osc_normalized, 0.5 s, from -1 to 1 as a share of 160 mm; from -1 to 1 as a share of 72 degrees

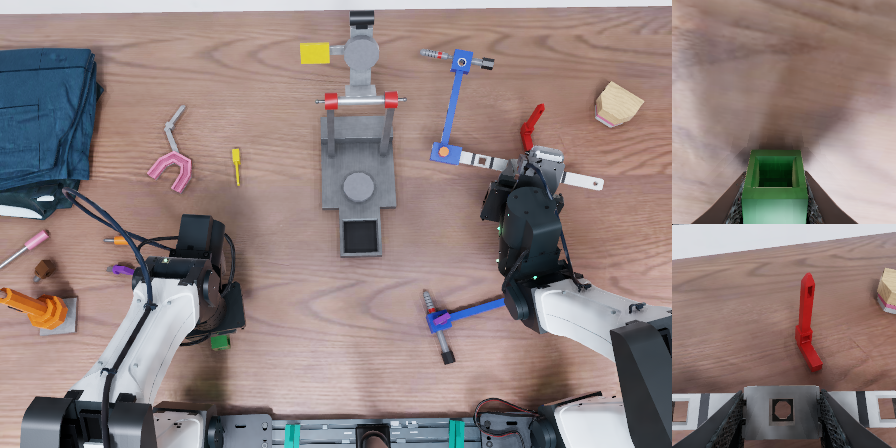R 385 -229 106, 91 -22 -36, -23 -97 0, 34. L 174 237 20, -1 1 -100, 17 -99 -1, 24. Camera 22 55 891, 33 0 -94, -1 -100 0

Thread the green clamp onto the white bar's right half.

[0.000, 0.000, 0.000, 0.000, 0.000, 0.000, 1.00, 0.072, -0.076, 0.238, -0.003, -0.018, -0.055, 0.71]
